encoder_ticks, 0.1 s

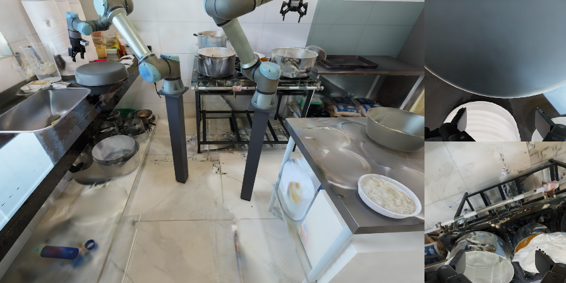R joints 45 -127 112 -95 -71 -40, 370 -362 1269, 47 1 -89, 1 100 1, 87. L joints 165 -47 69 -126 -84 -23, 58 1129 960, -4 25 -97, -99 -15 0, 88. Camera -1167 -343 1421, 76 24 -60, 31 -95 2
2559,599,3317,968,1242,1589,87,3923,1509,2835,615,1088,1792,88

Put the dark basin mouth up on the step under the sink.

2559,599,3317,968,1242,1589,88,3925,1513,2833,612,1089,1790,88
